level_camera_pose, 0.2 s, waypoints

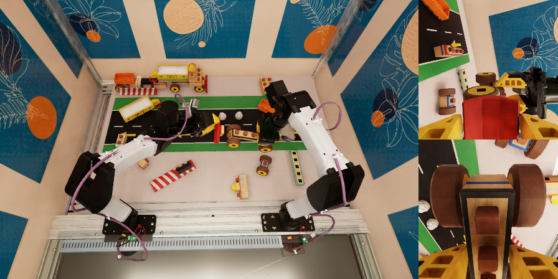R 186 731 437, -25 96 12, -6 11 -99, 31. L 17 705 477, 94 20 26, 24 -96 -17, 43. Camera 943, 0 87 50, 100 0 0
R546683359475596512494511401031 L504676369594520526524404483043

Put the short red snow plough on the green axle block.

R546683359475596512495511401000 L504680368595521524524404487000
